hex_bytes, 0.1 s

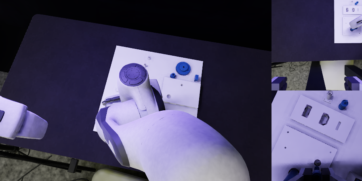R -8 747 209, -1 100 1, 97 0 24, 11. L -291 493 87, 1 100 -2, 98 -1 -21, 78. Camera 807, 0 94 33, 100 0 0

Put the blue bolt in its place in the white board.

800800800800800800FFF800800800800800800000
